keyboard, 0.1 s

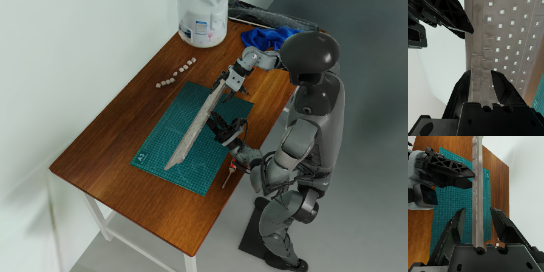R 40 1003 883, -61 71 -35, -79 -48 38, 44. L 12 1032 817, -65 -48 59, -45 87 20, 38. Camera 1185, -1 81 58, 100 1 0

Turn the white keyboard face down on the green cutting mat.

R> a1 f1 x1 L> x38
